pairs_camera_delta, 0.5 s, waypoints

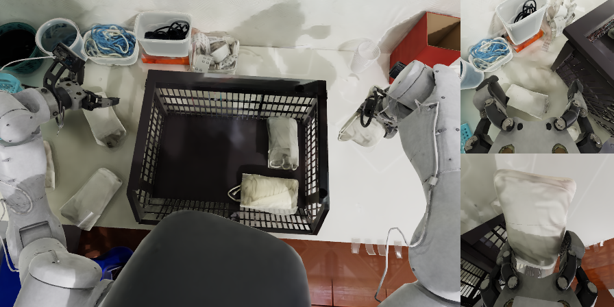R 390 -90 791, 10 10 99, 83 54 -14, 91. L -353 -186 802, 51 -43 74, 78 60 -19, 120. Camera 923, 0 -29 -96

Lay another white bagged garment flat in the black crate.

R: position x=-84 y=-12 z=-73 rotation rx=-0.2 ry=-3.6 rz=-5.6 grip=-41
